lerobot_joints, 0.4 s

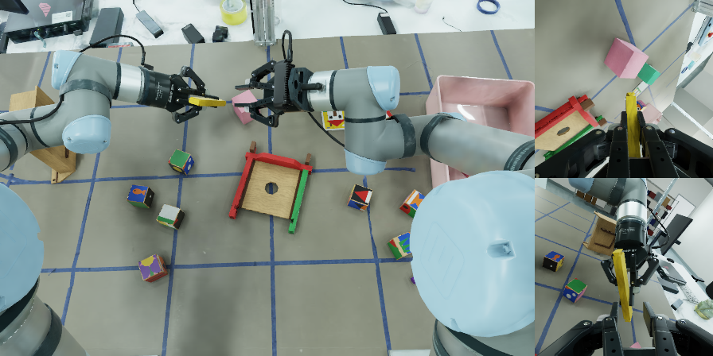R joints 95 -56 102 -182 -32 -73, 640 52 215, 28 88 -37, 87 -7 49, 35. L joints -81 -120 -99 -46 36 -46, 677 130 154, 18 -79 -59, 73 -30 61, 14. Camera 177 -20 801, 41 3 -91, -2 -100 -4
{"right_j1.pos": 95.3, "right_j2.pos": -55.9, "right_j3.pos": 102.5, "right_j4.pos": -181.7, "right_j5.pos": -31.8, "right_j6.pos": -73.2, "right_grip.pos": 40, "left_j1.pos": -81.1, "left_j2.pos": -120.3, "left_j3.pos": -98.9, "left_j4.pos": -45.6, "left_j5.pos": 36.4, "left_j6.pos": -46.4, "left_grip.pos": 16}

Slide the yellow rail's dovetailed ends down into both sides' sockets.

{"right_j1.pos": 95.3, "right_j2.pos": -55.9, "right_j3.pos": 102.5, "right_j4.pos": -181.7, "right_j5.pos": -31.8, "right_j6.pos": -73.2, "right_grip.pos": 41, "left_j1.pos": -80.7, "left_j2.pos": -124.9, "left_j3.pos": -98.6, "left_j4.pos": -50.0, "left_j5.pos": 21.1, "left_j6.pos": -54.7, "left_grip.pos": 0}
